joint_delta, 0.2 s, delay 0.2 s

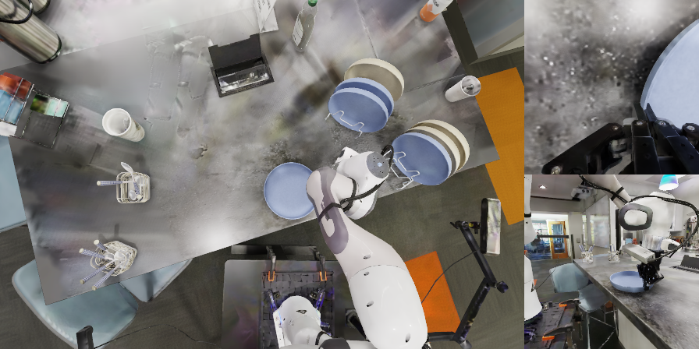R joints -3 14 -7 -128 16 135 -41, 515 -60 27, -8 18 -98, -31 93 20, 5. Camera 450 206 988, 10 -6 -99, 2 -100 6

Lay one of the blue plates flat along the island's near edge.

R499503505508514498475495
